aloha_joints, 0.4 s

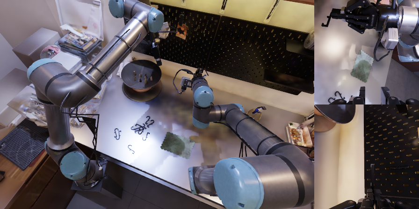R joints 98 -102 137 -185 -100 -255, 495 -202 325, 87 -4 -49, 48 -18 86, 4. L joints 53 -67 51 -59 -124 230, 453 2 448, -50 -32 -81, -84 -4 54, 27. Camera -192 -24 1038, 56 3 -83, 6 -100 0
[0.926, -1.177, 0.883, -1.026, -2.160, 4.008, 0.31, 1.717, -1.774, 2.384, -3.228, -1.743, -4.453, 0.05]

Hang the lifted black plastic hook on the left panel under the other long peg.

[0.926, -1.177, 0.883, -1.026, -2.160, 4.008, 0.30, 1.732, -1.557, 2.232, -3.362, -1.868, -3.864, 0.00]
